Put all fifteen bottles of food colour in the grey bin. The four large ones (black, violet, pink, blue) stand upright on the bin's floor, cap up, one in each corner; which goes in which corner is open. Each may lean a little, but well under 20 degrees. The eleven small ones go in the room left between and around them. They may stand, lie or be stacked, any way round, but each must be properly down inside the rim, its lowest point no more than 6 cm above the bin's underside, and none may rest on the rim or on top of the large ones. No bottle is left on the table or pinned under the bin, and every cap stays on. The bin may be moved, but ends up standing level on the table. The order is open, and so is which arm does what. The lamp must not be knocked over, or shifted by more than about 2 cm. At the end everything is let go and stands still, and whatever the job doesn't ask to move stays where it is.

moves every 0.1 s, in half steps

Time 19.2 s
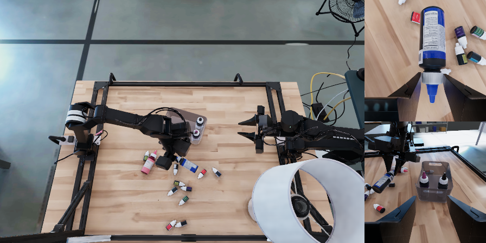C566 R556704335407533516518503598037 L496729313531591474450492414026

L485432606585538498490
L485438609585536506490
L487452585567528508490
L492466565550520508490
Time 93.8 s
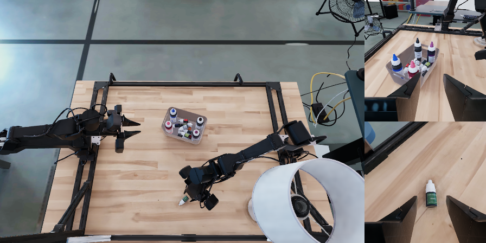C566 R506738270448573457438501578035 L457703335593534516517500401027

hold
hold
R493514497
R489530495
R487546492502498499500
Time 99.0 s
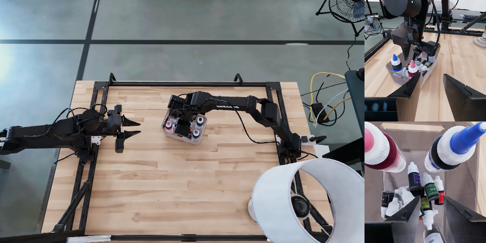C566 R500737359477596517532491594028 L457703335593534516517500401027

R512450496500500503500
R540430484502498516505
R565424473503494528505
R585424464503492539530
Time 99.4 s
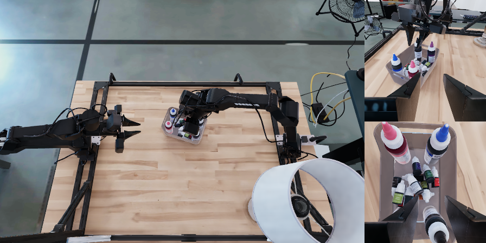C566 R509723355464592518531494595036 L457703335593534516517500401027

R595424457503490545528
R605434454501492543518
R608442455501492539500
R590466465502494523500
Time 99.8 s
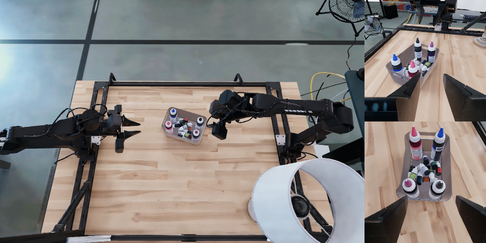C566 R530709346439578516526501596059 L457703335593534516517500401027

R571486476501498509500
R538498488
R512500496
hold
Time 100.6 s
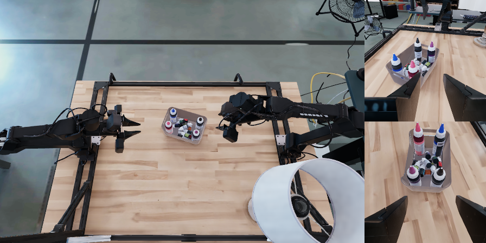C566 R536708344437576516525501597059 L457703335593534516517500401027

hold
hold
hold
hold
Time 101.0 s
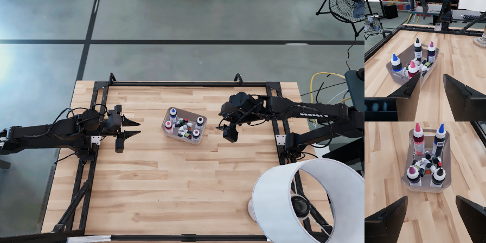C566 R536708344437576516525501597059 L457703335593534516517500401027

hold
hold
hold
hold
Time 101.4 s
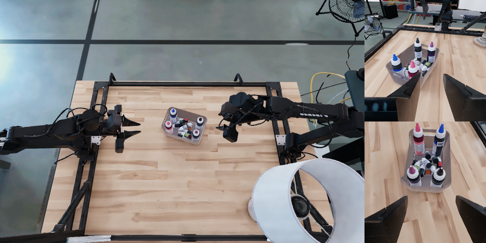C566 R536708344437576516526501597059 L457703335593534516517500401027

done
